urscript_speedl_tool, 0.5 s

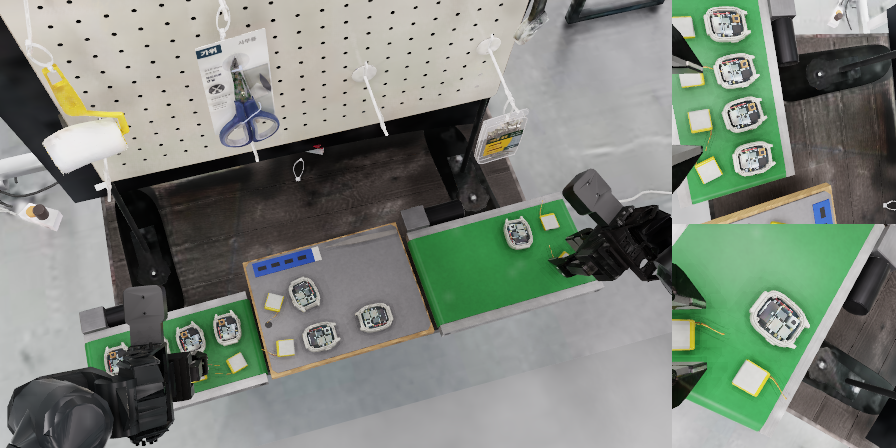R 364 1058 429, -32 90 29, 66 0 75, 41. L -231 1026 249, -5 91 42, 99 0 11, 56. Camera 1198, 0 91 42, 100 0 0

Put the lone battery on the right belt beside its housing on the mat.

speedl(in_tool([-0.001, 0.000, 0.005, 0.01, -0.01, 0.01]), a=5) # right
rq_move(248) # right
speedl(in_tool([0.000, 0.000, 0.000, 0.00, 0.00, 0.00]), a=5) # left
rq_move(121) # left
